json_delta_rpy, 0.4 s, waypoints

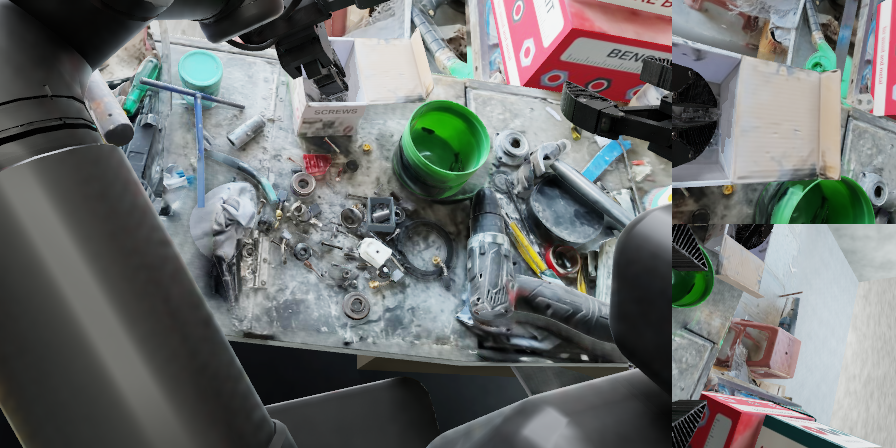R 371 -226 241, 81 11 -57, 15 -99 2, 105. L 525 4 55, 8 -52 -85, -100 -2 -9, 12. Camera 79 236 702, 33 -25 -91, -23 -96 18

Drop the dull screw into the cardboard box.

{"left": {"position": {"x": -2.5, "y": 2.6, "z": 19.5}, "rotation": {"roll": 0.1, "pitch": 0.7, "yaw": -0.6}, "grip": 0.13}}
